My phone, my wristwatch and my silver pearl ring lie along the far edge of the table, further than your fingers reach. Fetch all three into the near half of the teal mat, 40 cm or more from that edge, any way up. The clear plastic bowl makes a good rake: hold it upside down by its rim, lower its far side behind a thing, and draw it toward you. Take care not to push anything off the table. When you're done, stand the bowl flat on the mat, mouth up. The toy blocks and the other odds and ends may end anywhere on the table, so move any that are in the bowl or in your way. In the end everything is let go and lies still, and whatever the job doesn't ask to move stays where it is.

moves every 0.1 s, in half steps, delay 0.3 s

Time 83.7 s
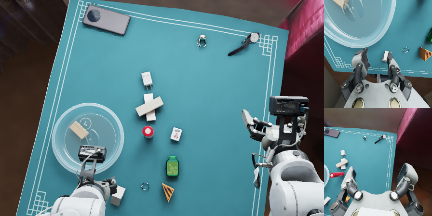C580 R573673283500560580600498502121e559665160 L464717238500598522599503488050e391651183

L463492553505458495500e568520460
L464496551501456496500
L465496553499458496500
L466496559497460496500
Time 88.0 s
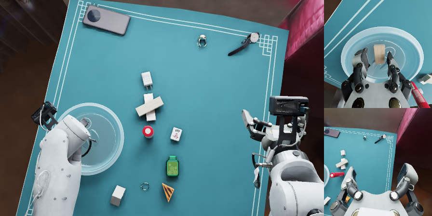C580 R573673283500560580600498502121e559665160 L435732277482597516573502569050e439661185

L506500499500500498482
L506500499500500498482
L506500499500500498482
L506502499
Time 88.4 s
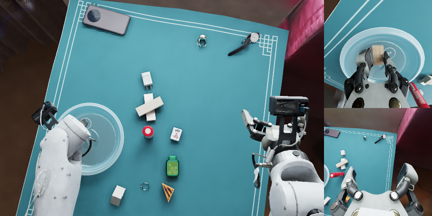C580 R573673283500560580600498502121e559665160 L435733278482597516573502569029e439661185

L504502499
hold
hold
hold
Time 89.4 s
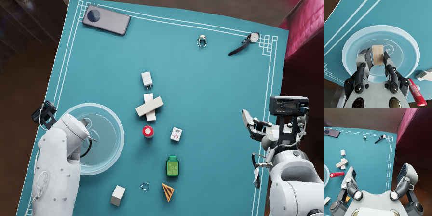C580 R573673283500560580600498502121e559665160 L436729277484598515573501569029e439661185

L461482440500508502490e499486435
L461490438500508502490e504482432
L462498434500506500490
L460500434500506502490
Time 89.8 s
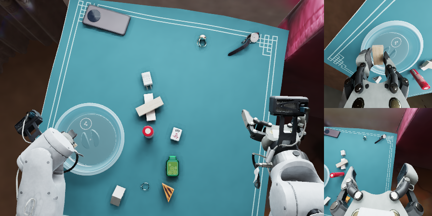C580 R573673283500560580600498502121e559665160 L430718267484598516575502566029e436659173

L458506434500508502490
L456512435498508502490
L457514436498506502490
L461524440500506502490e462468444
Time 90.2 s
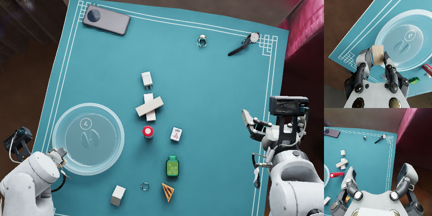C580 R573673283500560580600498502121e559665160 L424717254486598517579501561029e435655160

L463532441500506502490e459468450
L464532445497508505490
L475522464496504503490
L484524480
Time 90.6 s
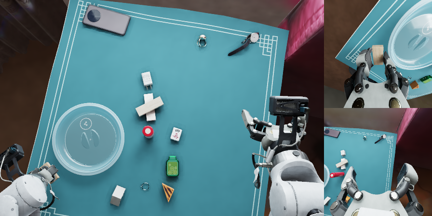C580 R573673283500560580600498502121e559665160 L418720245487597518582500558029e431650150

L488526488
L490528488
L492522489e487496496
L494518491e485496496
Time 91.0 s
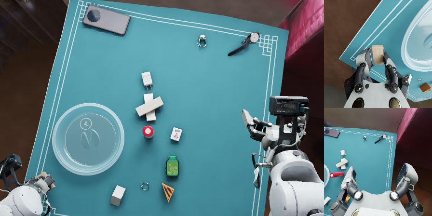C580 R573673283500560580600498502121e559665160 L414727237487598518583501555029e427647145

L495512495
L498510498
L498512500
L498512502
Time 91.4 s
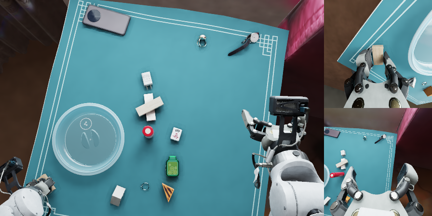C580 R573673283500560580600498502121e559665160 L412731235487598517583501556029e426646144

L498510502
L498508502
L498504502
hold
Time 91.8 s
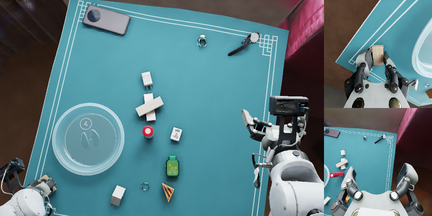C580 R573673283500560580600498502121e559665160 L412733234487598517583502556029e426647145

hold
hold
L500500502502502502516
L500500502502502502516
L502500498500500500514
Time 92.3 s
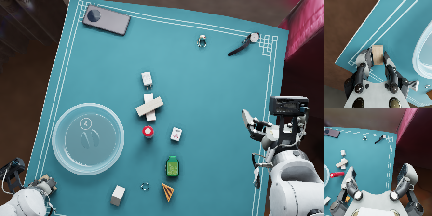C580 R573673283500560580600498502121e559665160 L412734235487598517583502555029e426647145

hold
hold
hold
hold
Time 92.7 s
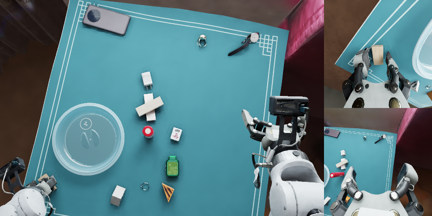C580 R573673283500560580600498502121e559665160 L412734235486597518584502555043e426647145

L503474495
L507450491
L508444497505500491500
L506450501507502483500
L499460506510500476487
L498466513511500472487
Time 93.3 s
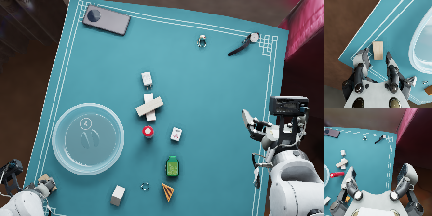C580 R573673283500560580600498502121e559665160 L414728234488598518583500555043e426645142

L495474519511500472491
L496478525511500472500
L499486531513500469500
L500492533513500469500
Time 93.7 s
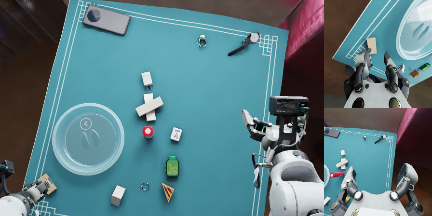C580 R573673283500560580600498502121e559665160 L416721235505597524582483554033e425642140

L500500533511500470500
L504504534513500469500
L505510532513500471500
L506514525512500474500e478514524
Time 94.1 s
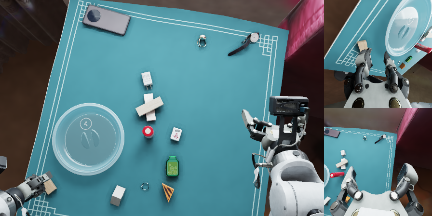C580 R573673283500560580600498502121e559665160 L417717241530590533575457550032e423645143

L501510516507500483500e476508516
L498510513503500491500
L502508514503500493500
L504508513503500493500
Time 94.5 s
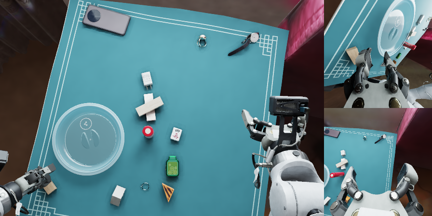C580 R573673283500560580600498502121e559665160 L419718246547579540564438545032e420648147

L504510511
L504510511501500496500
L506508511503500495500
L503504508
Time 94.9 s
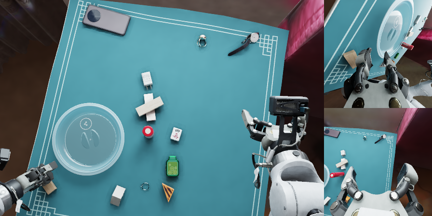C580 R573673283500560580600498502121e559665160 L420720248551575541561434544032e419649149

L501502506e488498502
L499500504e488498500
hold
hold
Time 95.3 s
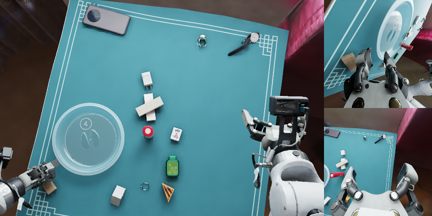C580 R573673283500560580600498502121e559665160 L421722249553574543559432544032e419650151

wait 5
L510512508
L518524513
L518518513
L516516511
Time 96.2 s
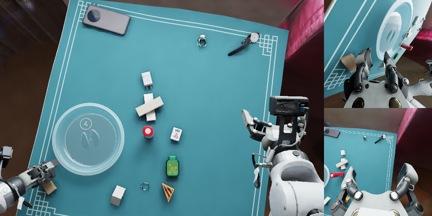C580 R573673283500560580600498502121e559665160 L421722249552574543559432544032e418650151

L514516512
L516516511
L516514509
L511508506
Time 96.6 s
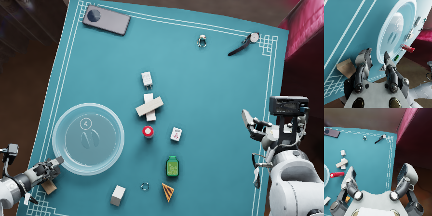C580 R573673283500560580600498502121e559665160 L423725251552574543560433544032e418651153

L509506505500500498495
L509508507500500500495
L512510508
L512512510
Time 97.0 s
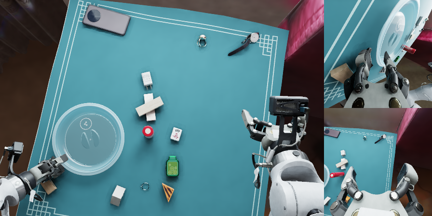C580 R573673283500560580600498502121e559665160 L425728253553574542559433544031e419652155

L509508507
L507502503502502498473
L504500501502502498473
L502500502500500500484
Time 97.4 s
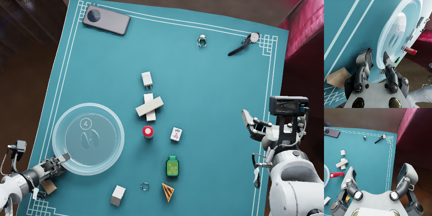C580 R573673283500560580600498502121e559665160 L427730254552574542560433544027e419653156

L500498502500500500491
L500498502500500500491
L500500502500500500491
L502500502
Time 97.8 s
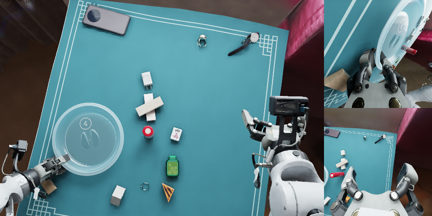C580 R573673283500560580600498502121e559665160 L427730254553573542559432543010e419653157

hold
hold
hold
L502480500
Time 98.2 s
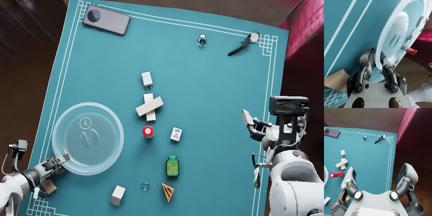C580 R573673283500560580600498502121e559665160 L427730254553573542559432543010e419653157

L502460502502502502491
L503444516511510516491
L500440524515516528491
L508436535519520529491
L508438537520520531491
L509440543520520531491
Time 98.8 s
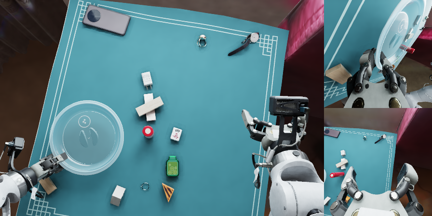C580 R573673283500560580600498502121e559665160 L428722256549576543566435538010e419652154

L512442545520520531491
L511446549520520531491
L515446552520520531491
L514448556520520531491
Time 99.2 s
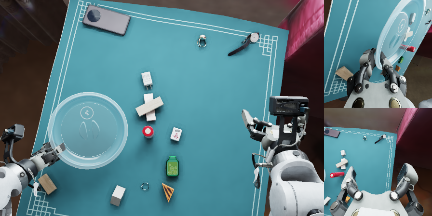C580 R573673283500560580600498502121e559665160 L430711263538580547583448520010e417651153

L516448558519522529491
L517452560519522529491
L517454560520520531491
L517456560520520531491
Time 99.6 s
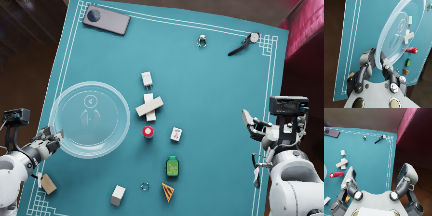C580 R573673283500560580600498502121e559665160 L433702271528581552593464505010e413652157

L519458562520522531491
L517460562520522531491
L517464562519522529491
L517466564517520529491
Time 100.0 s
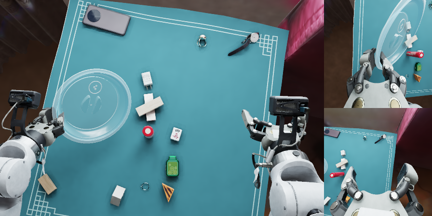C580 R573673283500560580600498502121e559665160 L436693284517578560598489486010e407655167

L518466566520520531491
L520466566520520531491
L517470564518520531491
L518470568520520531491
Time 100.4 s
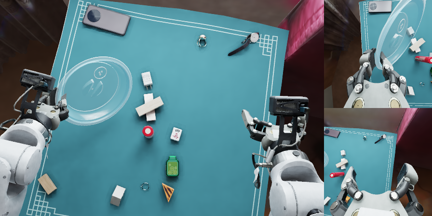C580 R573673283500560580600498502121e559665160 L440686295510573568595513472010e403656178

L516472568520520531491
L518474568518520531491
L516474568518520531491
L518476568520520531491
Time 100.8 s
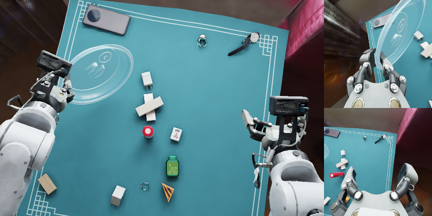C580 R573673283500560580600498502121e559665160 L443682306505566575586535464010e401656189

L516478568520520531491
L516482568518520531491
L514482571518520531491
L516484570520520531491
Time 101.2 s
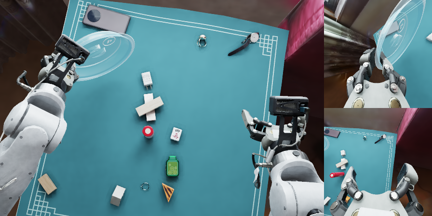C580 R573673283500560580600498502121e559665160 L447678320502555584568560459010e400654202

L516486570520520533491
L516490570518520533491
L514490571518518531491
L514494571518518531491
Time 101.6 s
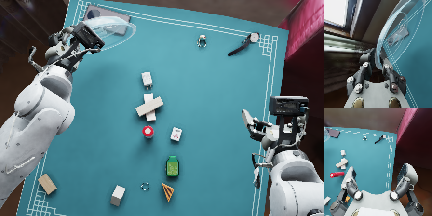C580 R573673283500560580600498502121e559665160 L450676332503545589550577459010e400651211

L514498571518518531491
L509498543511512518491
L510500537509510517491
L511504541511512518491
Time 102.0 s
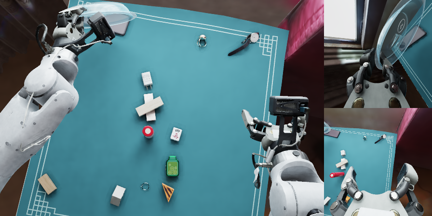C580 R573673283500560580600498502121e559665160 L453675347508533594522592466010e402646223

L509506543511512518491
L506504525506506511491
L505504519504504510491
L507504519506506509491
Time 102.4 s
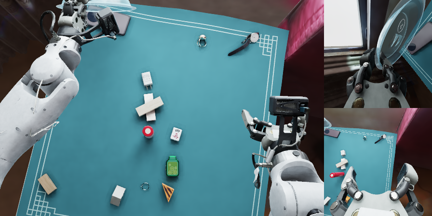C580 R573673283500560580600498502121e559665160 L455676356512527596507596473010e405643229

L505506519506506509491
L505506517503506508491
L507504515503506508491
L505504515505504507491
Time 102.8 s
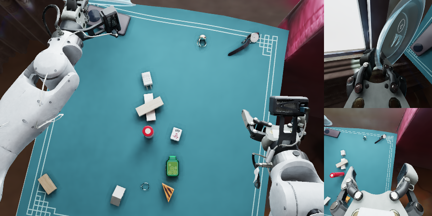C580 R573673283500560580600498502121e559665160 L455677360514524596499597476010e407642233

L504506513505504507491
L506506513503504506491
L503502508
L503498504
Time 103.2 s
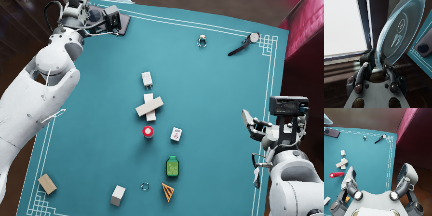C580 R573673283500560580600498502121e559665160 L456679363516522596493598479010e409640235

hold
hold
hold
hold
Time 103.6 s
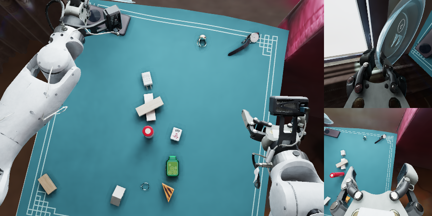C580 R573673283500560580600498502121e559665160 L456679364516521596491598480010e411640237

L502524498500502502491
L502548498
L499562496
L500554498
L500538498
L498526498
L497516494
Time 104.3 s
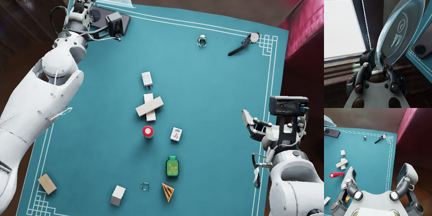C580 R573673283500560580600498502121e559665160 L456687364517521596490598481010e415640237

L496516490
L492514475498502500491
L485512462498502498491
L474512444497504496491
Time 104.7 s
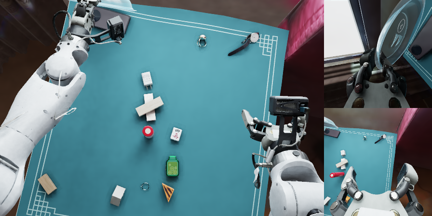C580 R573673283500560580600498502121e559665160 L456691364517520596491598481010e417641237

L468512432497504494491
L465512429497502496491
L467510429497502496491
L469510426495504495491
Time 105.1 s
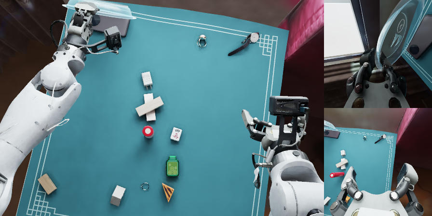C580 R573673283500560580600498502121e559665160 L455692356521520596492598482010e409643231

L467510429495504495491
L467510429497504494491
L469510426497504494491
L469510428
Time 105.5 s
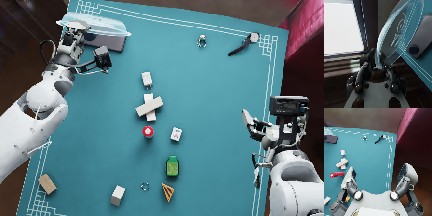C580 R573673283500560580600498502121e559665160 L450692342524520595495598481010e396645220

L469510428497502496491
L469510428497504494491
L470508430495504495491
L469508428495504497491
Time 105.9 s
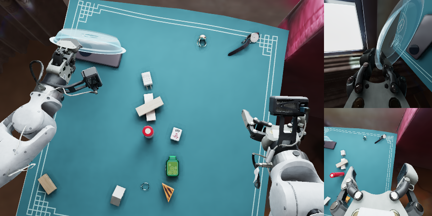C580 R573673283500560580600498502121e559665160 L445692328527519594498598480010e386643210

L471508426497504496491
L471510428495504497491
L471510428495504495491
L471510428495504495491
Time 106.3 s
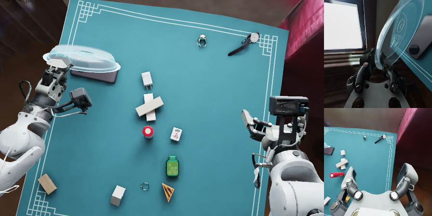C580 R573673283500560580600498502121e559665160 L439692315531519593502598480010e377638202

L471510428495504497491
L471510428495504497491
L471510426495504497491
L473510428495504497491
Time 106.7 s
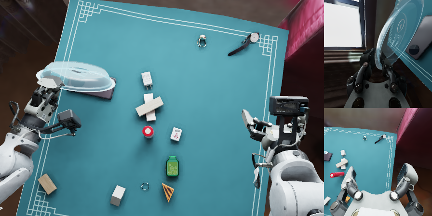C580 R573673283500560580600498502121e559665160 L435692303534518592505598479010e371632195

L473510428495506497491
L473510428495506497491
L472510430495504497491
L474510429495504497491
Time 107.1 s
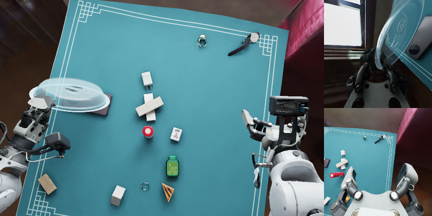C580 R573673283500560580600498502121e559665160 L430692289537518591508597478010e366624190

L476510433495504497491
L480510443495504497491
L482508452e496486474
L489508471e499496472
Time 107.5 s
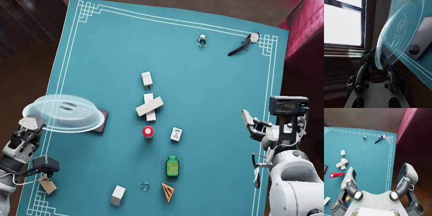C580 R573673283500560580600498502121e559665160 L425692274541517589511597476010e362616187

L490508475498500498491
L490508475
L488508476
L490506479496502501491e501496473
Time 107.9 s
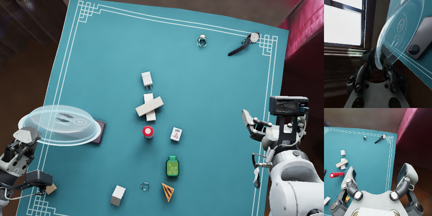C580 R573673283500560580600498502121e559665160 L422692267543517589512596476010e361613184

L493506481e504500467
L489506482
L491508481498500498491
L493508483e505502473
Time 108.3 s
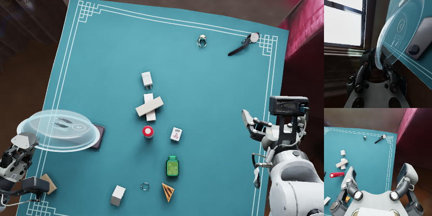C580 R573673283500560580600498502121e559665160 L421692264545517588513596475010e361612182

L494506489e506504475
L495506493
L497506496
L497506496
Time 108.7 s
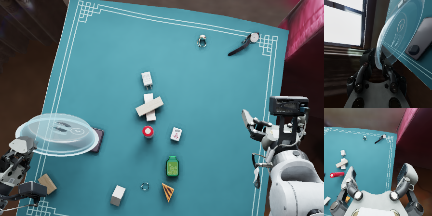C580 R573673283500560580600498502121e559665160 L420693261545516588514596475010e361612177

L497506496
L497506496
L497506496
L499504496
L500504498
L500504498
L500504498
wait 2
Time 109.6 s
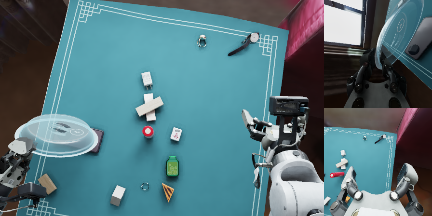C580 R573673283500560580600498502121e559664159 L420693260545517588514596475010e361612176

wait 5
R485500496507490495460 L505480515498500498491
R472498493516480489460 L510456533497500496491
R460504493518476487460 L528448544496500490491
R457508497516476485460 L545450551500500486491e505512491
R456508502516476485465 L556456553499500484491e515536479
R458510503518476487479 L556456555501498482491
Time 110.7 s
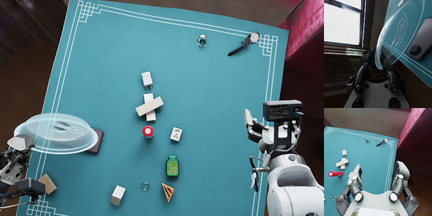C580 R569671283495554584599493510084e560664155 L421690263545520587515594471010e361610178

R458512505518476487493 L562462552501498482491
R458512505516476485500 L565468550501498482491
R457510508516476485500 L567472547499498482491
R459510509518476485500 L567472547499498482491
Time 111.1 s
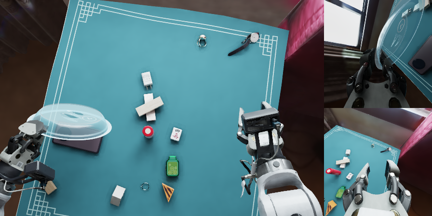C580 R560670285485542590595480525045e563662149 L431685272546520586524591466010e362615177

R459510511518476485500 L567474545499498482491
R460508513518476485500 L567474545499496482491
R460506515518476487500 L567476545499496482491
R460506515518476487500 L567478545499498482491
